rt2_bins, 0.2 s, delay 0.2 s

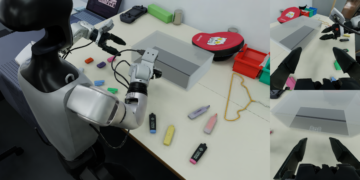R 395 -6 74, 79 19 -59, 23 -97 -1, 60. L 359 142 141, 46 -79 -40, -85 -53 7, 82. Camera -181 -432 667, 53 48 -70, 68 -74 0

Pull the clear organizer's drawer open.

0 130 127 127 128 128 128 71 128 128 128 128 128 128 0
